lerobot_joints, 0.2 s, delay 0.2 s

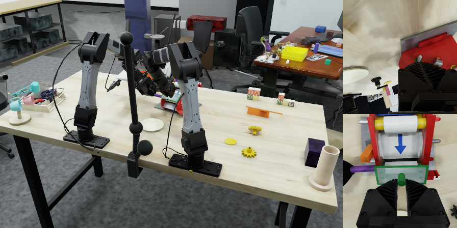R joints 48 105 83 -49 31 55, 349 -4 110, 56 -14 -81, -21 -98 2, 14. L joints -5 110 80 -46 37 -78, 398 107 72, 15 -61 -78, 91 -22 35, 0. Camera -879 -484 740, 81 31 -49, 36 -93 0
{"right_j1.pos": 47.9, "right_j2.pos": 105.0, "right_j3.pos": 83.2, "right_j4.pos": -49.5, "right_j5.pos": 30.9, "right_j6.pos": 54.5, "right_grip.pos": 15, "left_j1.pos": -4.6, "left_j2.pos": 109.6, "left_j3.pos": 79.8, "left_j4.pos": -46.1, "left_j5.pos": 36.6, "left_j6.pos": -78.4, "left_grip.pos": 0}

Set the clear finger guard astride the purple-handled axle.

{"right_j1.pos": 46.9, "right_j2.pos": 105.5, "right_j3.pos": 81.4, "right_j4.pos": -46.5, "right_j5.pos": 29.7, "right_j6.pos": 53.1, "right_grip.pos": 0, "left_j1.pos": -5.0, "left_j2.pos": 109.4, "left_j3.pos": 79.9, "left_j4.pos": -46.4, "left_j5.pos": 38.2, "left_j6.pos": -78.1, "left_grip.pos": 0}
